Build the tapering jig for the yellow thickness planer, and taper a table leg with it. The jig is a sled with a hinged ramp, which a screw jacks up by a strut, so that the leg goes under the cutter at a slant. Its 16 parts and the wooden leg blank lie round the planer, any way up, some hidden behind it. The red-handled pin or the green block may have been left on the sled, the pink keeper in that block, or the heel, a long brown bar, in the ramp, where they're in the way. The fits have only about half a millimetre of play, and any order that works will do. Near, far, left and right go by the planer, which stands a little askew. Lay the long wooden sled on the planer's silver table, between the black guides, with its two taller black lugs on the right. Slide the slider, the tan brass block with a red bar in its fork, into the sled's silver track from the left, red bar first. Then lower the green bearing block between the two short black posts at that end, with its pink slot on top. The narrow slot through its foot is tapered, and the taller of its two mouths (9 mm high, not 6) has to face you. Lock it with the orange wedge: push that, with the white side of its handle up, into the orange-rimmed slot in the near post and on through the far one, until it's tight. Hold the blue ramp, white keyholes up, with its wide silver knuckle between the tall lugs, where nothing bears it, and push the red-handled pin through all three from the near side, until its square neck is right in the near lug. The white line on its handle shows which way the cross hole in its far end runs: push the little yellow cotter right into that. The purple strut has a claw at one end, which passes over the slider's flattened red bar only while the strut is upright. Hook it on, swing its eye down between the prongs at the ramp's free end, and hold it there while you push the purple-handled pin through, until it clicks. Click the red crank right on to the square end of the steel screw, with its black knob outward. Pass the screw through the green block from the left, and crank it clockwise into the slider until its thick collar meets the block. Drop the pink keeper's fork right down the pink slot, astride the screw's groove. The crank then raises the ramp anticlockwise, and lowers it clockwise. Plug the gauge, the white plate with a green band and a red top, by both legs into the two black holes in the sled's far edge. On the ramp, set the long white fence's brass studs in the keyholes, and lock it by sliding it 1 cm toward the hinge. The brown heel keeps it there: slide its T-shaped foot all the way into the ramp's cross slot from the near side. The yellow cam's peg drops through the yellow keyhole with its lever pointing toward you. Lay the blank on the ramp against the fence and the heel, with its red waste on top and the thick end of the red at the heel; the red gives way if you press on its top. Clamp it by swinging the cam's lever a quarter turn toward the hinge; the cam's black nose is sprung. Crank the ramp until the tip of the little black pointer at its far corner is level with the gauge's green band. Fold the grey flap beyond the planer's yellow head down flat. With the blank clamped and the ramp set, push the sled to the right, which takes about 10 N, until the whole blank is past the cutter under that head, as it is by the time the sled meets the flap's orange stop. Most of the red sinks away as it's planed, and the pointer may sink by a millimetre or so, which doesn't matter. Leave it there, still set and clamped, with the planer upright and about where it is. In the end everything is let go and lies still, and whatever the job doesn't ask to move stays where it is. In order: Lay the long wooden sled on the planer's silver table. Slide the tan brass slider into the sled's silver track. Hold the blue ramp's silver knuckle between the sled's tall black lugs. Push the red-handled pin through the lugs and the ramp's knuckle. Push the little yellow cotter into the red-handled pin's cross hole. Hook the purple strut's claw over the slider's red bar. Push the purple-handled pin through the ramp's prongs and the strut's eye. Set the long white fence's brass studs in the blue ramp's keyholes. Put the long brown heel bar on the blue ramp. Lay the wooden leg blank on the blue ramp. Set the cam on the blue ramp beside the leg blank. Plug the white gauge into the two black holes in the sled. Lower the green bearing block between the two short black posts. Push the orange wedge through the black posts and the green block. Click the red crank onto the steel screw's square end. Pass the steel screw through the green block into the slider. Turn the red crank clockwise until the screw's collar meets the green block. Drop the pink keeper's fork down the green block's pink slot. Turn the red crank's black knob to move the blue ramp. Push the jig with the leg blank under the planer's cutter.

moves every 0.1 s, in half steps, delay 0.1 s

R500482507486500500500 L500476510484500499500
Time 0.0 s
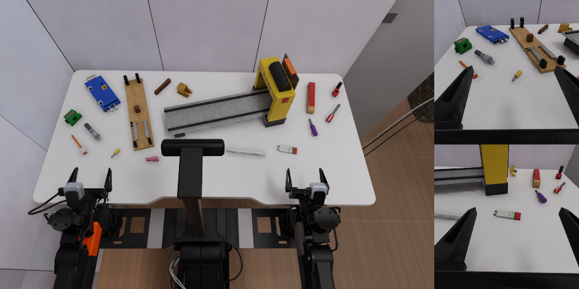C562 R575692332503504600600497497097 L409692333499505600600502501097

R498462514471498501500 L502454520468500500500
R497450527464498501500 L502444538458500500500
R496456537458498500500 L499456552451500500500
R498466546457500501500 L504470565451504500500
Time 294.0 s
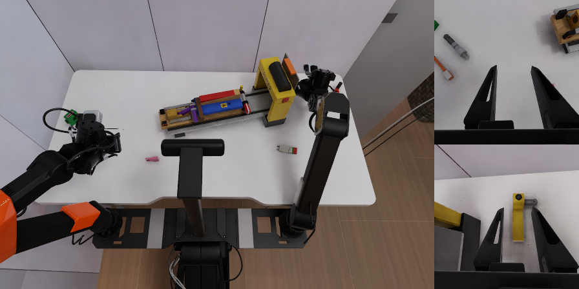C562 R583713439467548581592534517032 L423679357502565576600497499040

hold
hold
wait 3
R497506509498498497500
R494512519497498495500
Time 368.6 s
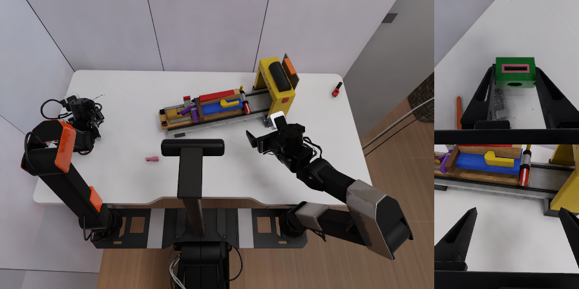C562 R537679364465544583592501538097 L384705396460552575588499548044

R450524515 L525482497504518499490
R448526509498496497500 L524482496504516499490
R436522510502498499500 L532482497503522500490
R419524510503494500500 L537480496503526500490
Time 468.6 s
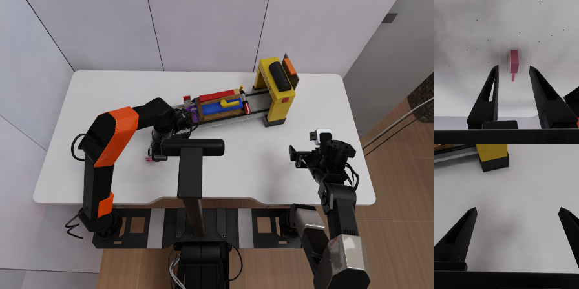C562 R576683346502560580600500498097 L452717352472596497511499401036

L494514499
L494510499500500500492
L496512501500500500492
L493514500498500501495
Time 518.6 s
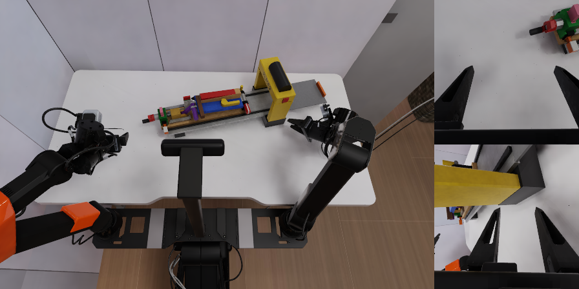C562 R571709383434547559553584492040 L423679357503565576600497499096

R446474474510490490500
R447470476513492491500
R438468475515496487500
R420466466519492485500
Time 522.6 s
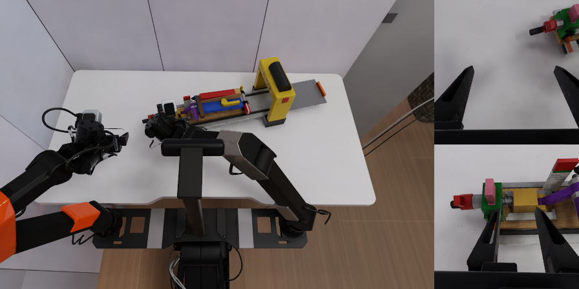C562 R465695382482549585598501521040 L423679357503565576600497499096

R476510483
R480506485503496500500
R481502487
R481500487504496502500
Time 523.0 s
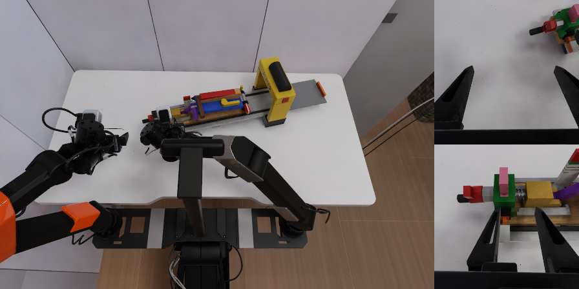C562 R462697380482547586598499521040 L423679357503565576600497499096

R481500487
R480500485504496502500
R485498489
R489494491
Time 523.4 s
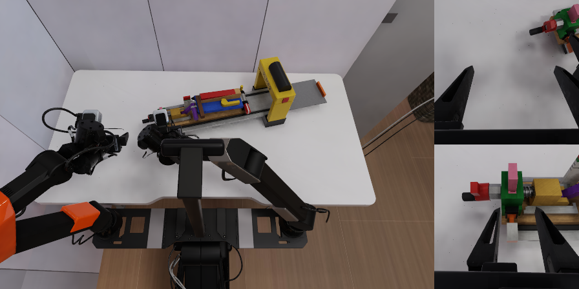C562 R459699379482544588598498521040 L423679357503565576600497499096

R494492492
R494490492
R494490492
R495492493
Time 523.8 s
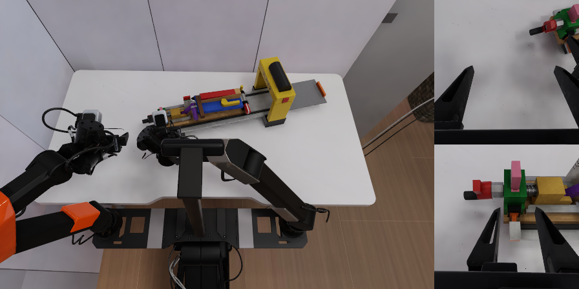C562 R459699379482544588598498521040 L423679357503565576600497499096

R498492497
R499496498
hold
hold
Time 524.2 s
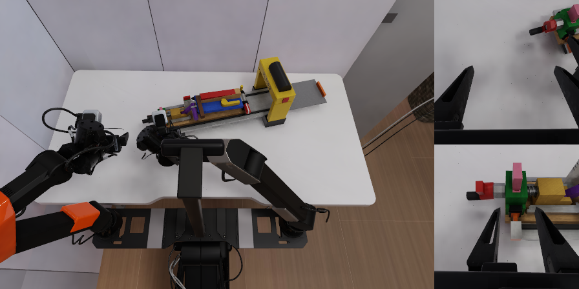C562 R459698378481544588598498522040 L423679357503565576600497499096

hold
R497500509497498502500
R494500519494498502500
R498500518
R500504522
R497512517
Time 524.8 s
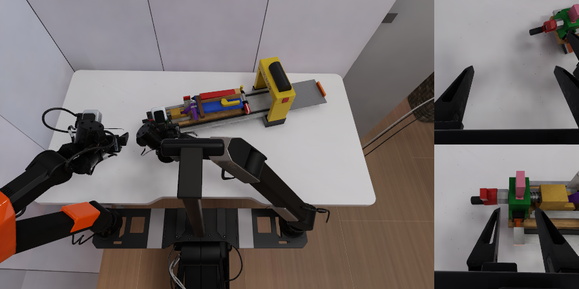C562 R458697380479546586597501524040 L423679357503565576600497499096

R497512517
R498512518
R498512518
R498512518
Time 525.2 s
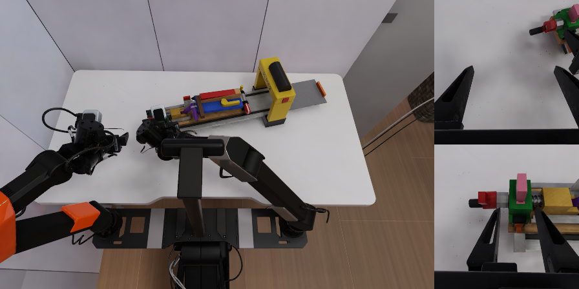C562 R457698383479546586597500524040 L423679357503565576600497499096

R499510513
R501508509500500500460
R501506504500500500460
R495504503500498503474
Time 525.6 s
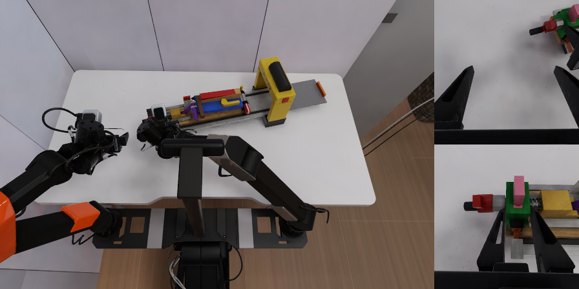C562 R457699384480546587597499523028 L423679357503565576600497499096

R495504503498498501474
R495502503498498504474
R497504502
R497504502
R497504502
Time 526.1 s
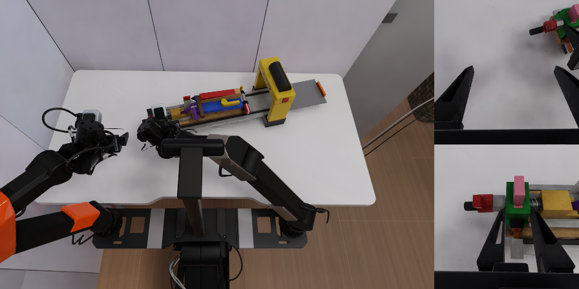C562 R457699384480546586597499523028 L423679357503565576600497499096

R497504502
R497504502
R497504502
R497504502
R497504502
R497504502
R497504502
R497504502
R497504502
R497504502
R502504503
R511504505
R523502508
R535502512
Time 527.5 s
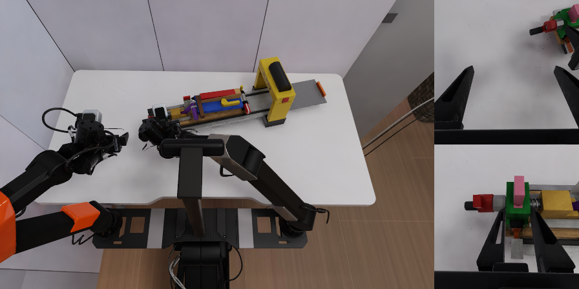C562 R457699384476546586597502526028 L423679357503565576600497499096

R549500515
R561502518500508493490
R569504522500510493490
R579504526500512490490
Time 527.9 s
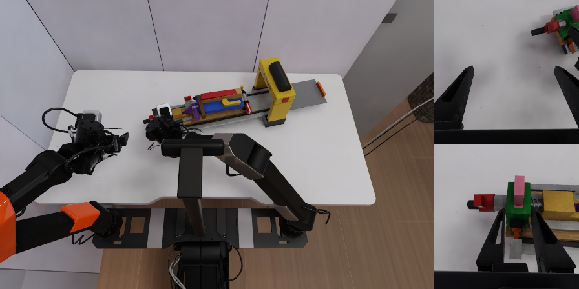C562 R460699384471546584595505530028 L423679357503565576600497499096

R582504526500514490490
R582504526500514490490
R582504526500512490490
R582504526501512492490
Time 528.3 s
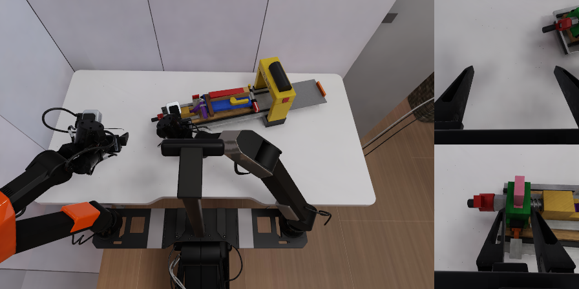C562 R468699386471546584595505531028 L423679357503565576600497499096

R582504526501514492490
R580504527501514492490
R580504527500514490490
R582504526501514492490
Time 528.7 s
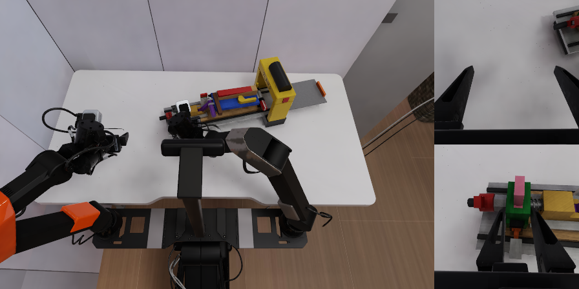C562 R475699388470546584595505531028 L423679357503565576600497499096

R583504528501514492490
R582502526501514492490
R568504524501516492490
R562504523501516492490
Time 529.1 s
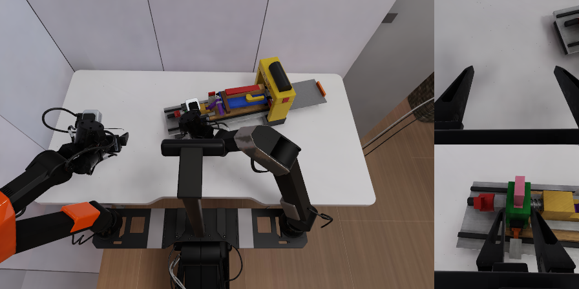C562 R482699389471546584595504531028 L423679357503565576600497499096

R561504521501514492490
R562504523500514493490
R555504520500514493490
R553504519501514492490
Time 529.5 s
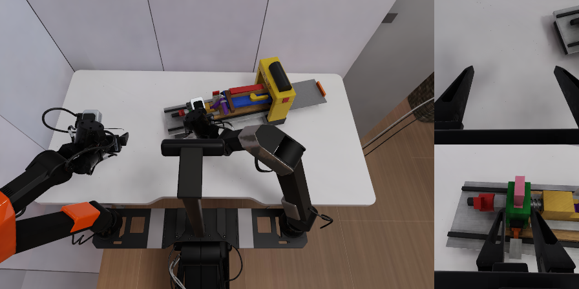C562 R485699390471546584595504531028 L423679357503565576600497499096

R553504519501514492490
R554504518500514493490
R555504520500514493490
R555504520501514492490
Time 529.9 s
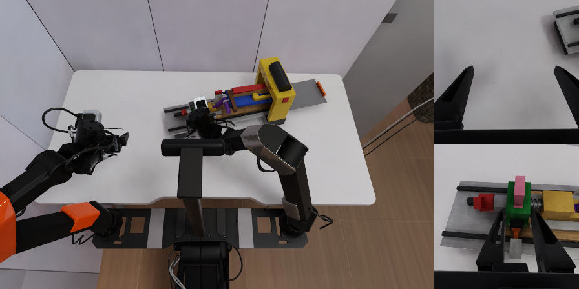C562 R487699391471547584595504531028 L423679357503565576600497499096

R550504519503514493490
R544504518501514494490
R540504516500514493490
R540504516500514493490
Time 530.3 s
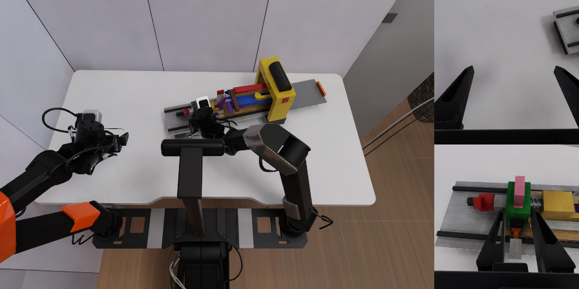C562 R489699391471546584595504531028 L423679357503565576600497499096

R540504516501514492490
R540504516501514492490
R540504516500514493490
R540504516500514493490
R540504516501514492490
R540504516501514492490
R540504516500514493490
R540504516501514494490
R540504516501514492490
R500500500500500500490
hold
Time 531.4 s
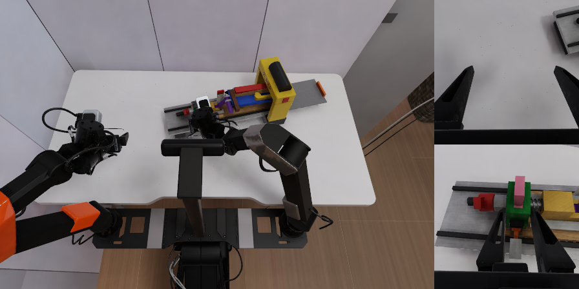C562 R489699391471546584595504531028 L423679357503565576600497499096

R506500501
R508500501
R507500503500502497514
R507498503502502499512
R508500501502504499509
R506500501
hold
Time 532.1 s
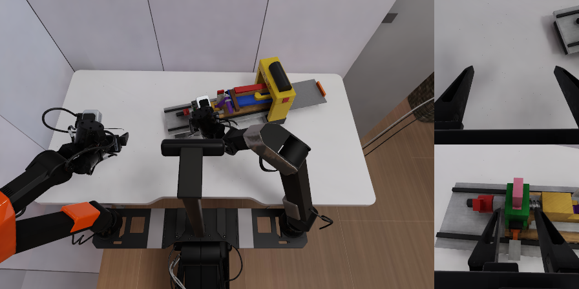C562 R489699392471546584595504530039 L423679357503565576600497499096

hold
hold
hold
hold
